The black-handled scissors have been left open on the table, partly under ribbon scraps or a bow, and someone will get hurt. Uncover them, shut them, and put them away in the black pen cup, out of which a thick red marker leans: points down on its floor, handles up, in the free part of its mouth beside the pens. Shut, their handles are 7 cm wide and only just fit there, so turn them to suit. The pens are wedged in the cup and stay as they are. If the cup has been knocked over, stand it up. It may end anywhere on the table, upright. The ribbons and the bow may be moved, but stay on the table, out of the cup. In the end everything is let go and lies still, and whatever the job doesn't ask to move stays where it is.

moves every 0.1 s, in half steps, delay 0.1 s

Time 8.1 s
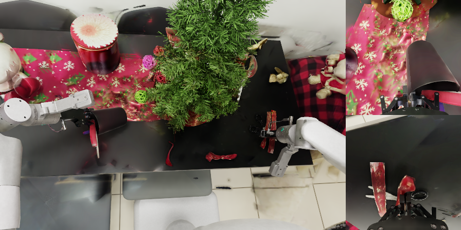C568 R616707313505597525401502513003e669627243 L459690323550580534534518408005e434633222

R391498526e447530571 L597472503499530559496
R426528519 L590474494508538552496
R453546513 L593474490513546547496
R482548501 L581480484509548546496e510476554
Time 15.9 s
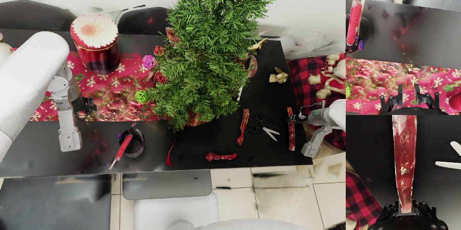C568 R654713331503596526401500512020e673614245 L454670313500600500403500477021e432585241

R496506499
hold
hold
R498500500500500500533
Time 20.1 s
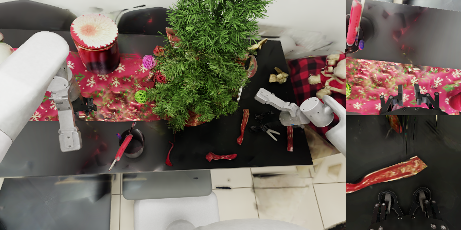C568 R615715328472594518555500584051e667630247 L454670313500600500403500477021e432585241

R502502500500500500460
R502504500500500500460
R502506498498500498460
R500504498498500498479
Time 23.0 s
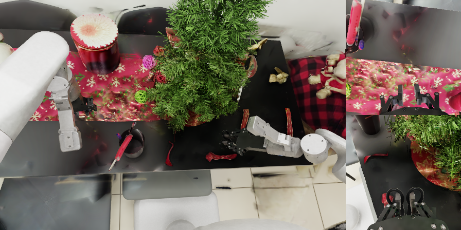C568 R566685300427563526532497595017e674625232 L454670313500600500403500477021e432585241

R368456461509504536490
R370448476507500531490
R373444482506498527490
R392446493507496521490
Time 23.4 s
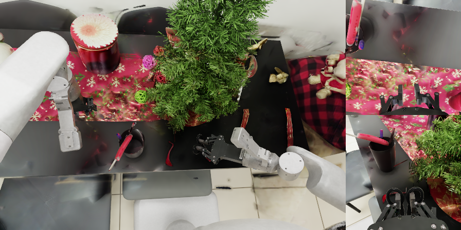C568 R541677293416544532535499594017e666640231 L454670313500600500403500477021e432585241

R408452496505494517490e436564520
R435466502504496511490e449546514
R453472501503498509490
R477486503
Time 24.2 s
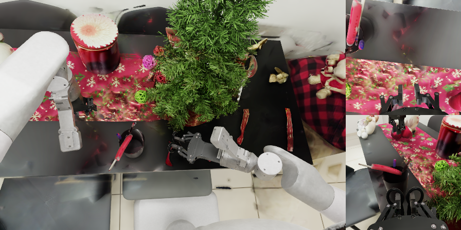C568 R523669292411533531532500595017e653653236 L454670313500600500403500477021e432585241

R500496502
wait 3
R486488502501500506490
R473478504504500513490
R450462506507500519490
R434452508508502526490
R424444508510502530490
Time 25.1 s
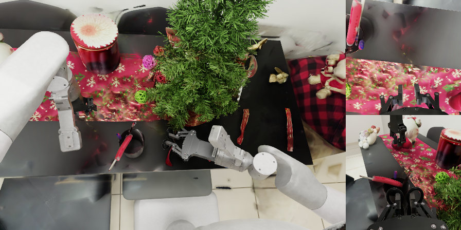C568 R516663294408522532533499594017e648656237 L454670313500600500403500477021e432585241

R422448506509500532490
R416456507509500534490
R412462509509502534490
R420498508508502530490e412534490
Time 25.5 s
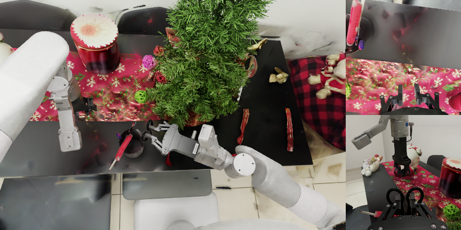C568 R500652296406498534534499594017e635664238 L454670313500600500403500477021e432585241

R432532506508500526490e417528485
R464572500502500512490
R488588498
R502588498
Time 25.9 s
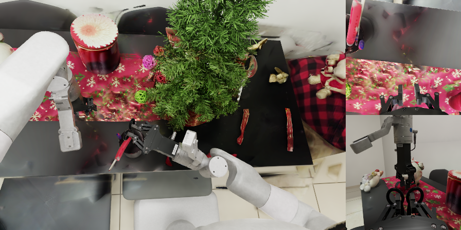C568 R489659297408482534535499594017e622668236 L454670313500600500403500477021e432585241

R503580496
R503568494
R505562495
R505550495
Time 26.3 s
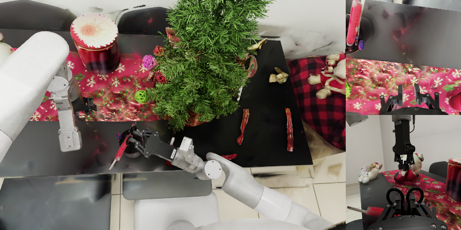C568 R490674297408482535535500594016e620669235 L454670313500600500403500477021e432585241

R503542494
R501530494
R501524496
R501514496
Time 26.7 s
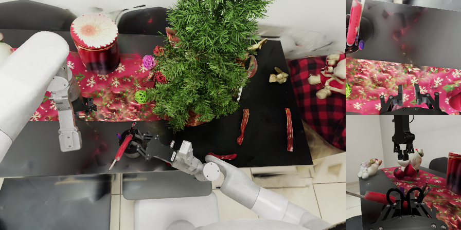C568 R491681297408483535535500594016e619669234 L454670313500600500403500477021e432585241

R501506496
R499502496
R499504496
R499502496
R498502498
hold
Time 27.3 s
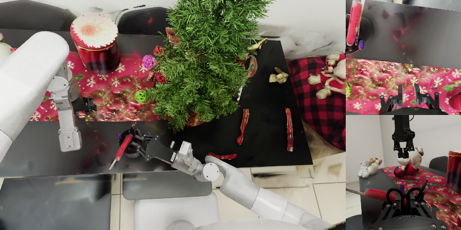C568 R491682296408483535535500594017e618669234 L454670313500600500403500477021e432585241

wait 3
R500500500500500502514
R500500500500500502507
hold
hold
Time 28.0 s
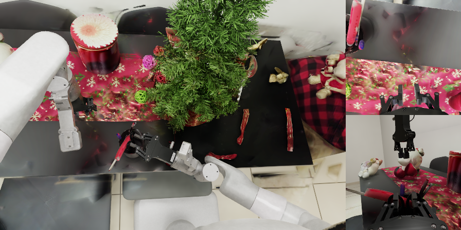C568 R491682296408482534535500594024e618670234 L454670313500600500403500477021e432585241

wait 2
R507500497
R513500496
R532492489
R549484483
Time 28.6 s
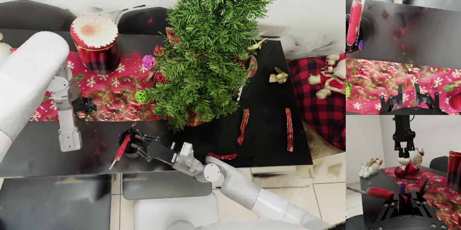C568 R493682295408482534535500594023e620669233 L454670313500600500403500477021e432585241

R566484478
R575486475
R562492479
R545496485
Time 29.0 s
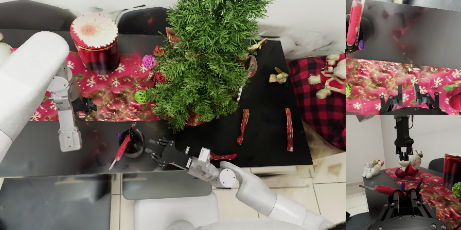C568 R505678291408482534535500594023e631667229 L454670313500600500403500477021e432585241

R523496493
R510498500
R502498502
R502498502
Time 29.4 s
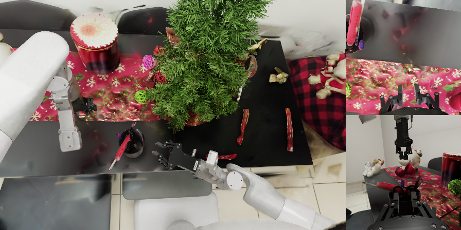C568 R509678289408482534535500594023e636666227 L454670313500600500403500477021e432585241

hold
hold
hold
hold
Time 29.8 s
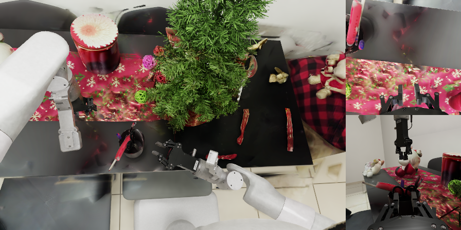C568 R509678290408482534535500594023e636666227 L454670313500600500403500477021e432585241

hold
hold
hold
hold
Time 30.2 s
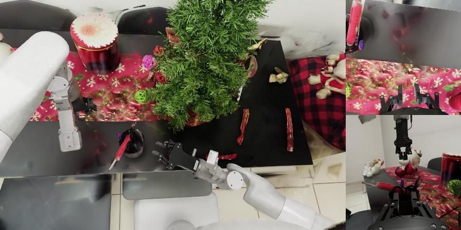C568 R509678290408482534535500594023e636666227 L454670313500600500403500477021e432585241

hold
hold
hold
hold
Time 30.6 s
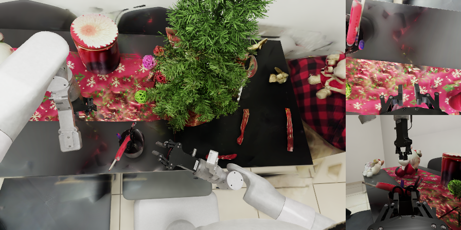C568 R509678290408482534535500594023e636666227 L454670313500600500403500477021e432585241

done
